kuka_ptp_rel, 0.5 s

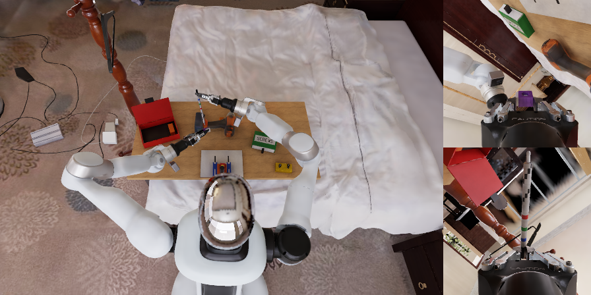R joints -150 -75 93 49 -38 8 56, 681 159 431, 19 97 17, -73 2 68, 10. L joints -49 -34 122 -102 40 27 -41, 562 113 306, 65 -76 1, 56 47 -68, 31. Camera -168 6 1376, 51 2 -86, 5 -100 1

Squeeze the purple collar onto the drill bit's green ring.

R: PTP_REL {A1 -0.15, A2 1.55, A3 -0.58, A4 2.10, A5 -1.05, A6 -1.37, A7 0.61}
R: GRIP(0.0)
L: GRIP(0.0)
